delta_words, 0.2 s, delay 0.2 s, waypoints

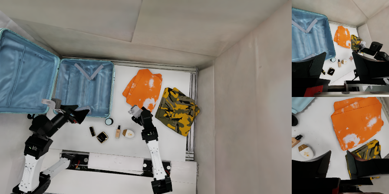R -18 1029 46, -35 76 54, 72 -15 68, 58. L -349 800 69, 51 42 75, 83 -47 -30, 95. Camera 1170, 1 99 16, 100 -1 0

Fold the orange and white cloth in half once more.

R left 20 down 38 away 32 tipaway 1 ccw 11 tipright 5 close 1 L right 0
